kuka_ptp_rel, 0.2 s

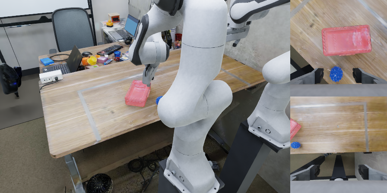R joints -1 -39 -1 -159 -1 120 46, 327 -262 315, 1 0 -100, -4 -100 0, 78. L joints -1 5 -10 -146 4 152 -15, 447 154 150, 2 2 -100, 70 -71 0, 59. Camera -352 624 727, 71 -39 -59, -48 -88 0

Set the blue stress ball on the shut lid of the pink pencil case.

L: PTP_REL {A1 -1.42, A2 0.31, A3 -1.00, A4 -2.36, A5 0.45, A6 2.45, A7 -2.75}
L: GRIP(78.0)
